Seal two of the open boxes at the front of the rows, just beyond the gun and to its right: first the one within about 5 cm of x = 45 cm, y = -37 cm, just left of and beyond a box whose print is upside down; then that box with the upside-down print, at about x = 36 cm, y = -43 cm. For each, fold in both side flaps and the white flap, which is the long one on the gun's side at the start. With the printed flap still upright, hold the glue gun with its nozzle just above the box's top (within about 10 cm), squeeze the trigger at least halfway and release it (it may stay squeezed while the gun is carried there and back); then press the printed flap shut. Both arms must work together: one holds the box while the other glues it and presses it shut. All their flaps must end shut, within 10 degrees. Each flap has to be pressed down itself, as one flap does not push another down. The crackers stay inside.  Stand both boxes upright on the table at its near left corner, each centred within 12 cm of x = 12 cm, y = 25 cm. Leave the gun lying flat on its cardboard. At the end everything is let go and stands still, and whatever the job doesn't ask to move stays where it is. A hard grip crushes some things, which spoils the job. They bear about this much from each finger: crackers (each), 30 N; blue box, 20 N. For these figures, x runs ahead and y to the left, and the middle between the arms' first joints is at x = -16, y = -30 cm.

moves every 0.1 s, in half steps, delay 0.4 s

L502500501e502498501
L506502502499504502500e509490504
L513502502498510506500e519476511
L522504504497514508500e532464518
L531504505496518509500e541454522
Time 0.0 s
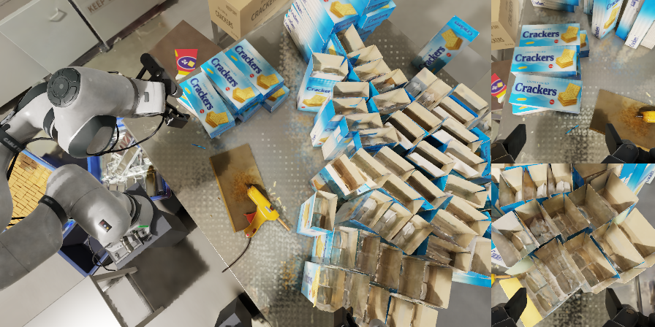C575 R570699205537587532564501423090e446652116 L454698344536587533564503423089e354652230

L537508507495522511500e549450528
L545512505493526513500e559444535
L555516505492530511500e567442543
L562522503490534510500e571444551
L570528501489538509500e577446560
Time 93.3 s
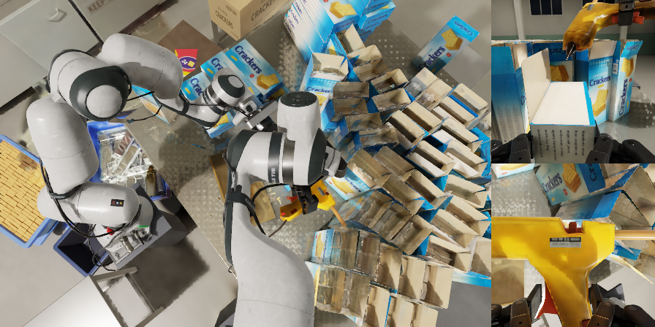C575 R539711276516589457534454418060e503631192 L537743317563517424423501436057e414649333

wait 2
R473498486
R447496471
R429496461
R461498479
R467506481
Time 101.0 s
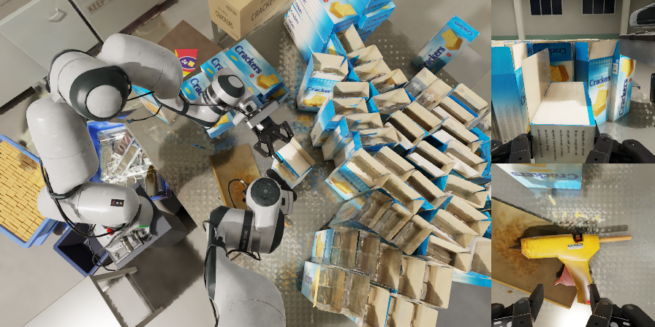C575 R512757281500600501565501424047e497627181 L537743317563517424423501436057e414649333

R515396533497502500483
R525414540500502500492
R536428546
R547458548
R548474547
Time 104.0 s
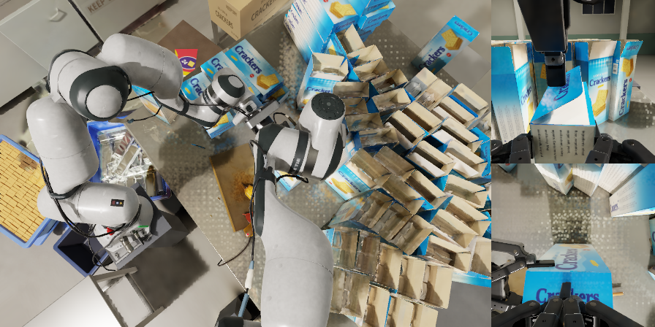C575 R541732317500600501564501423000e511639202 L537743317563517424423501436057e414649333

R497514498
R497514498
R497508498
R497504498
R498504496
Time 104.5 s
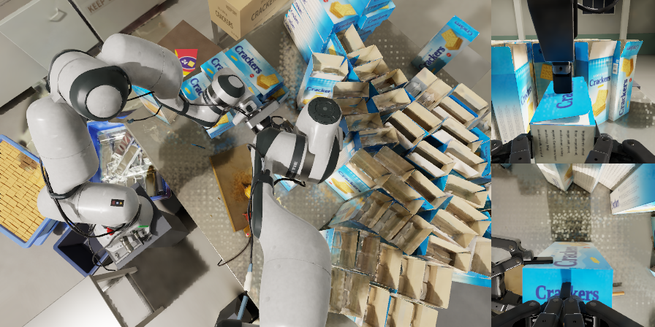C575 R540735316500600501564501423000e510638202 L537743317563517424423501436057e414649333

R498504496
R498504496
R498504496
R498504496
R498504496
R498504496
R498504496
R498504496
R500474493
R501444488
R501422486
R504420474 L499478502
R510424463 L499456502
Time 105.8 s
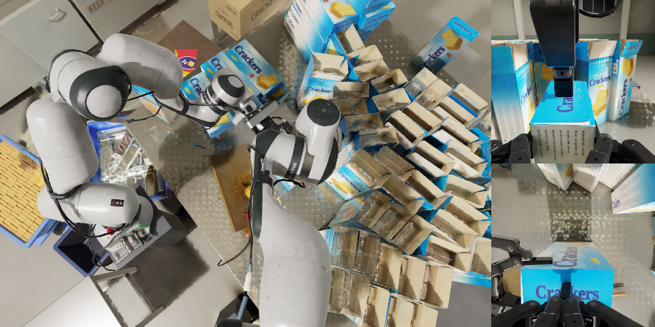C575 R540735316500600501564501423000e510638201 L537743317563517424423501436057e414649332

R517436448 L493448500
R518450441 L486460495
R518470444 L485474494
R519474442499502502540 L467478494
R520472438499502502540 L448482490500496500500
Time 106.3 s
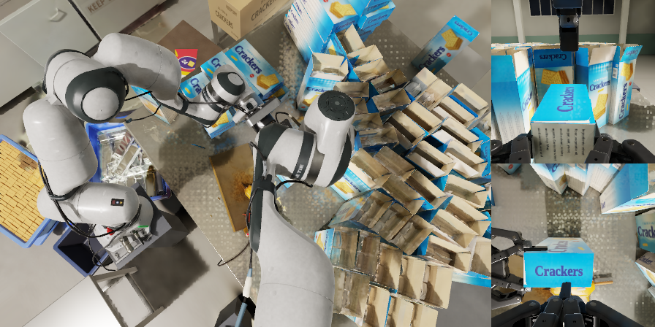C575 R542716310500600501564501423000e508634194 L537737318563517424423501437057e413647330

R520474438500500500540 L439488486
R520482438500500500540 L437492484500496500500
R518488437500500500540 L437492484498496499500
R521490436500500500540 L432492485
R522492435500500500540 L428492483500496500500
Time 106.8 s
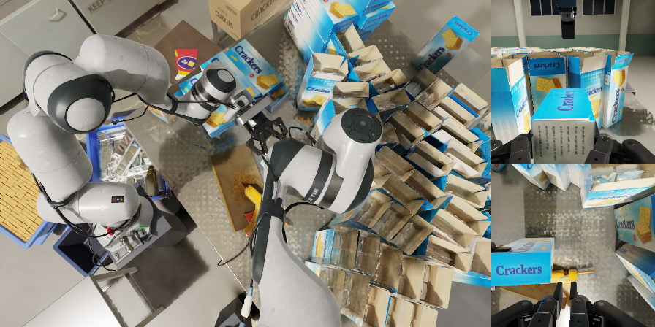C575 R548707295500600501563501422018e504628183 L529732316563517425423501436057e409639322

R522496435500500500540 L433492484500496500500
R522498435500500503531 L433492484500494500500
R522496435502500501522 L430494484
R521496434500500500513 L432492485500496500500
R521496434 L432492485500496500500
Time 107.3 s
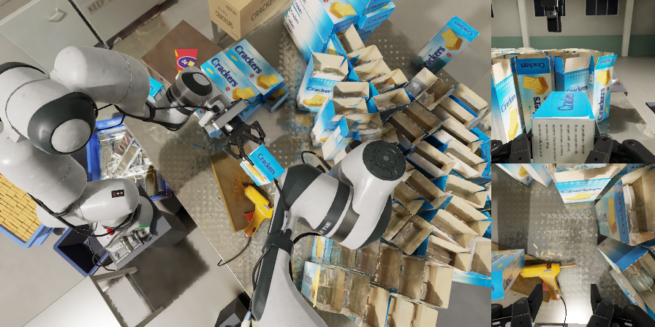C575 R555704277500600500563500422068e499625171 L510730311566517427425501433057e406630307

R522496435 L430494484
R525496431 L428494483500496500500
R522498432 L429492486
R522498432 L429494489500496500500
R523496433 L431494490500496500500
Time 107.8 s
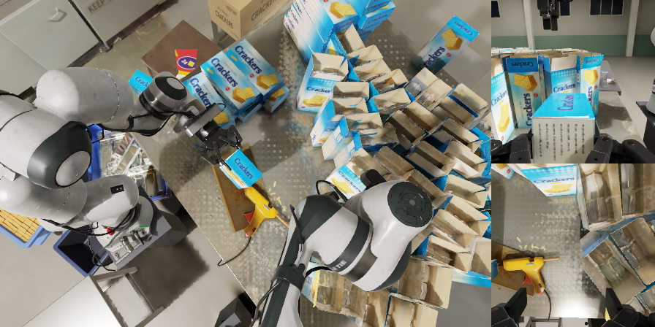C575 R562703261500600501563501422090e494623161 L492729307568517429428501431057e407625290

R523496433 L433496491500496500500
R522496435 L434496497500496500500
R522498432 L437496506
R522496432 L437498509498496499500e481498506
R511496461 L436500518498494499500
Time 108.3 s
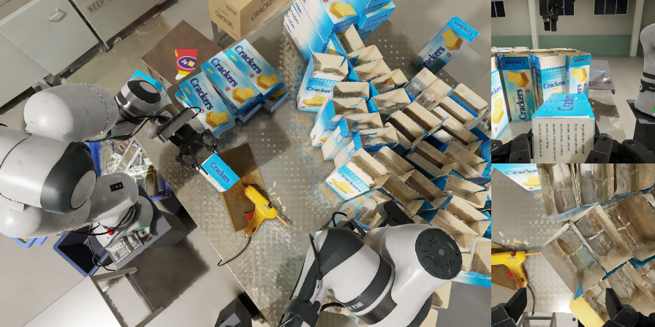C575 R568702245500600501563501422090e489623154 L476728305570517431430500429057e409624280

R500498490 L435502525500494497500
R495502504 L445502525501496498500
L451502531500496500500
L450504538500494500500
L450506543500494500500
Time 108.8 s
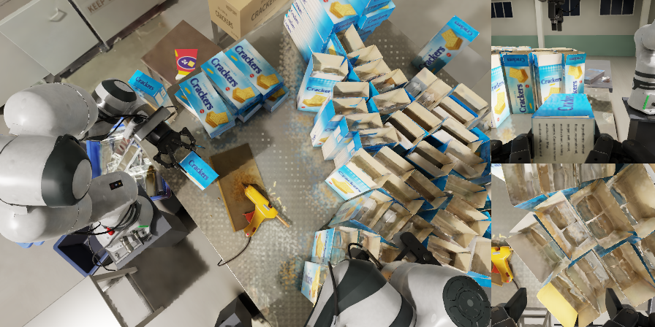C575 R573701232500600501563501423090e486624148 L458728308574517435434500425057e405624280

L450508545500494497500
L455508549501494498500
L453508552500494500500
L453508552500496500500
L455508552498494499500
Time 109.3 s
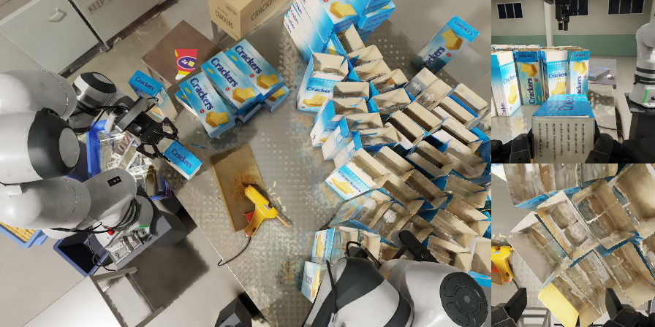C575 R573702232500600500563501422090e486624149 L446730317577517439438501422057e399624288

L458508548
L469504529500496500500
L478502524
L480500520500498500500
L475502524
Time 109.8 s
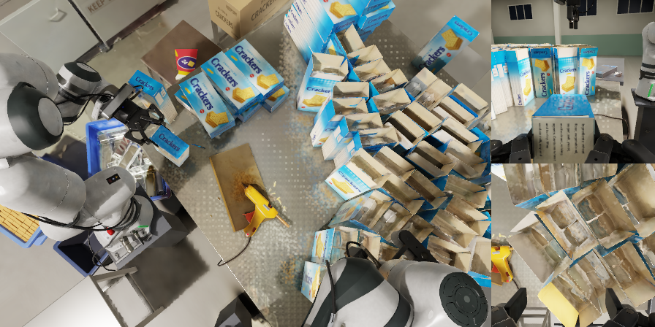C575 R573702232500600500563500422090e486624149 L434732332581517444443501418057e389627299

L479502519498498499500
L485500514
L489500512500498500500
L487500511
L487500511
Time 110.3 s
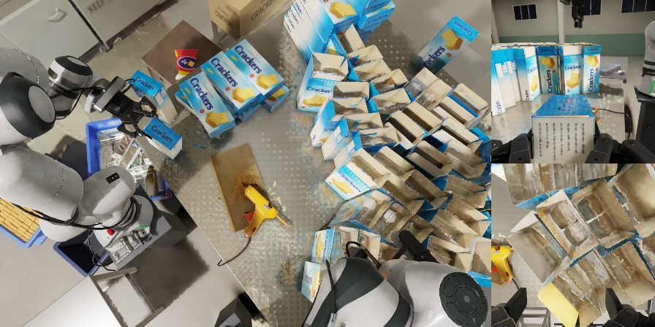C575 R573702232500600500563500422090e486624149 L428734338582517445444501417057e384629303

L489500509498498499500
L490500510
L492498504
L496498502
hold
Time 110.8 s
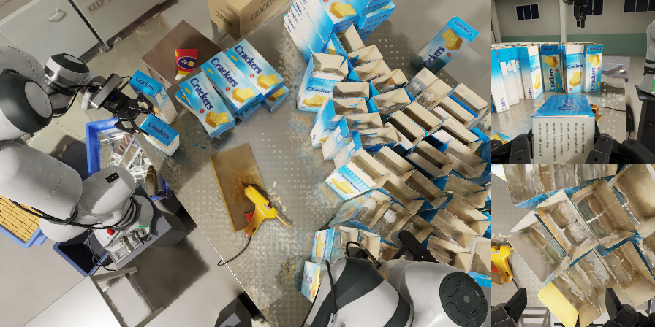C575 R573702232500600500563500422090e486624149 L426734341583517446445501416057e382630305

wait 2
L498510499
L498524499
L500532500
L500530500
L500514500
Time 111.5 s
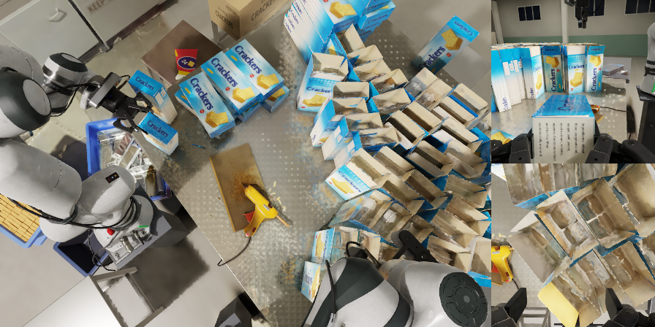C575 R573702232500600500563500422090e486624149 L425734342583517447446501416057e380631306

L499510502
L490512507
L477514515
L469516519
L469516519
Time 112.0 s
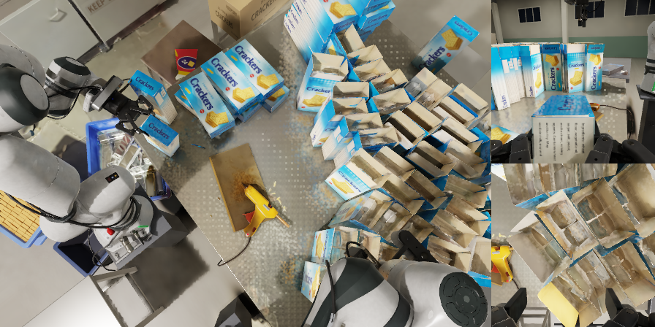C575 R573702232500600500563500422090e486624149 L425739341583515447446501416057e377633310

L473514517
L473512517e468514507
L476510517e468514504
L477508515
L483504510
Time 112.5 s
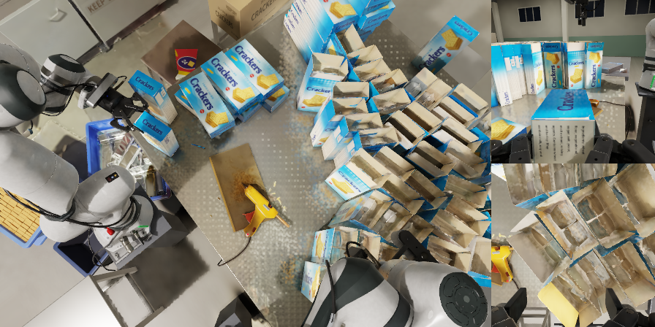C575 R573702232500600500563500422090e486624149 L418740346583516447446501416057e374635312

L493502507
L491502506
L488502506
L487502508e476508495
L487502508e474508496
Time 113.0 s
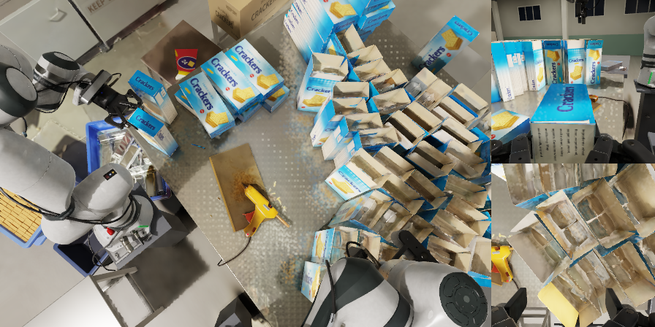C575 R573702232500600500563500422090e486624149 L414742349583517447446501416057e368638314

L488504506
L495504504
hold
hold
hold
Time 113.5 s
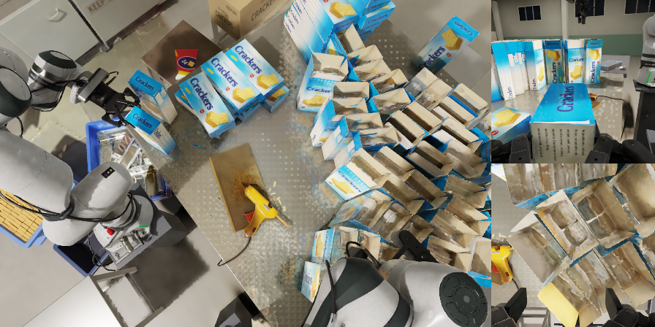C575 R573702232500600500563500422090e486624149 L411742350583516447446501416057e365639314

hold
L495504504
L487506508
L490506507
L495504504
L500502500500500500532
L500502500502500501532
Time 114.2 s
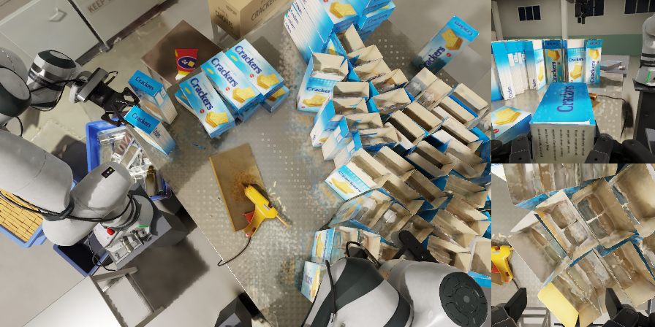C575 R573702232500600500563500422090e486624149 L410743351583517447446501416057e364640314

L500502500502500501530
L500500500500500500520
L501500498500500500510
hold
hold
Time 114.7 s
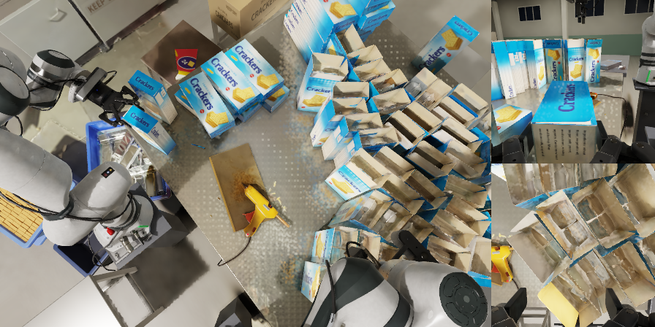C575 R573702232500600500563500422090e486624149 L409743352583516447446501416074e363641315

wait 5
L476492517
L451484531
L448482531
L458468524499502502500e475510494
L466454523501504506500e488498486
L471418516506508509500
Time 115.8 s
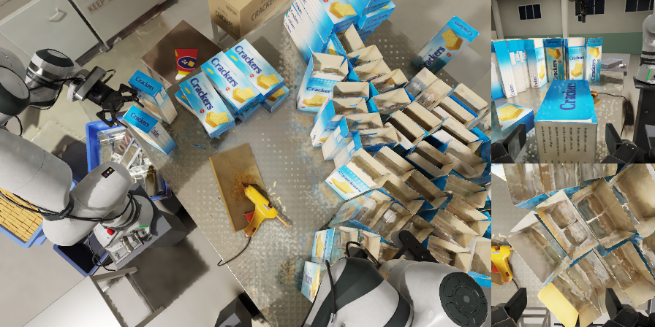C575 R573702232500600500563500422090e486624149 L405742355583518447446502416089e363641314

L482402504506510512500
L498398499507510515500
L499398502508510513500
L496442502502504504500
L497484500
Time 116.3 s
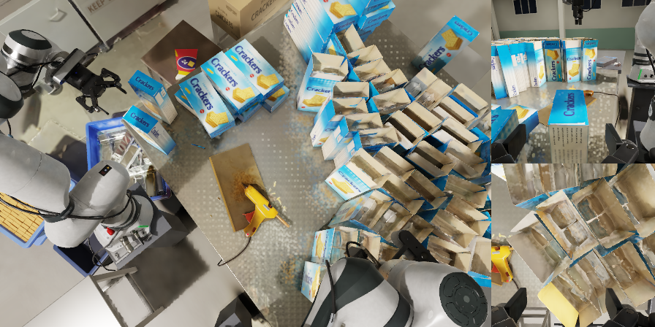C575 R573702232500600500563500422090e486624149 L396727359579524444442501418089e363639311

L500512500
L499504502
L500494503
L499496502
hold
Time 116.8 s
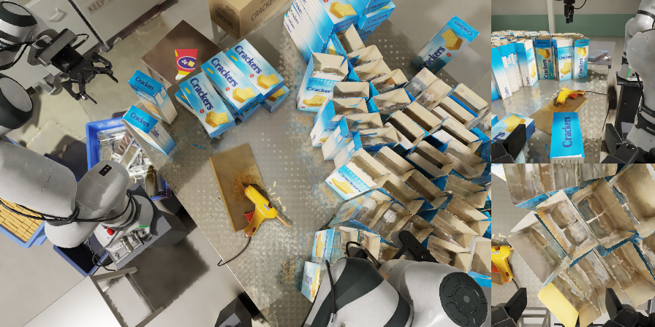C575 R573702232500600500563500422090e486624149 L396715359576530442439500421089e371633305

hold
hold
hold
hold
hold
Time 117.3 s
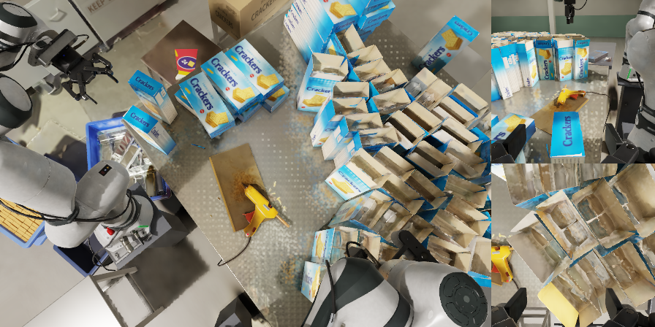C575 R573702232500600500563500422090e486624149 L396714359576530442439500421089e371633306

hold
hold
hold
hold
hold
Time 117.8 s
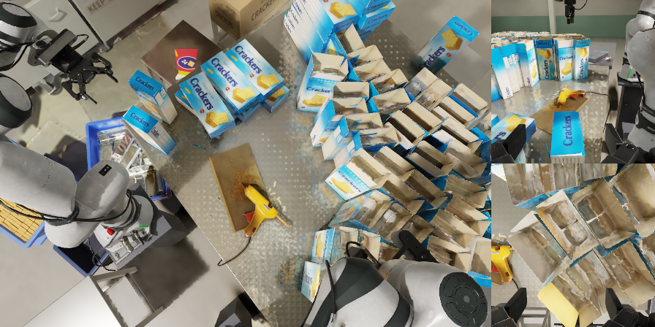C575 R573702232500600500563500422090e486624149 L396714360576530442439500421089e371633306

hold
hold
hold
hold
hold
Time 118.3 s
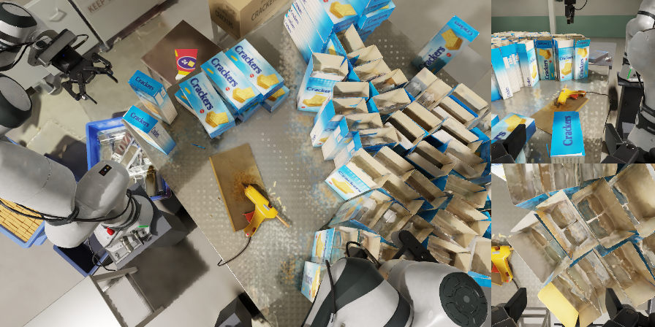C575 R573702232500600500563500422090e486624149 L396714360576530442439500421089e371633306

done
